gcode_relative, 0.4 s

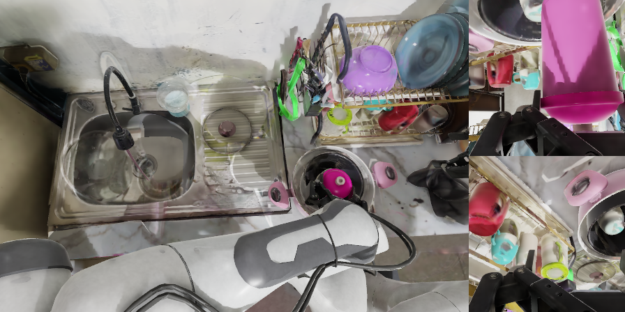R 354 -516 438, 30 32 -90, -73 68 0, 87. L 300 -256 399, 76 -31 -57, 43 90 8, 78. Camera 164 9 1101, 30 -2 -95, -7 -100 0

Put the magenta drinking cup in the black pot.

T1 G91 G1 X0.0 Y0.0 Z0.0 A0.0 B0.0 C0.0 S87.5
T2 G91 G1 X0.4 Y-0.2 Z0.1 A0.1 B0.0 C0.0 S38.3
